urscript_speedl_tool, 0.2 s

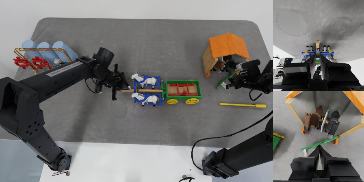R 442 658 368, -19 80 57, 96 2 29, 0. L -52 638 321, 60 80 -1, 1 0 100, 11. Camera 717, -2 90 43, 100 2 0

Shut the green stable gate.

speedl(in_tool([0.052, -0.024, 0.043, -0.32, 0.11, 0.43]), a=5) # right
rq_move(255) # right
speedl(in_tool([0.002, 0.003, -0.001, 0.00, 0.00, 0.00]), a=5) # left
rq_move(255) # left
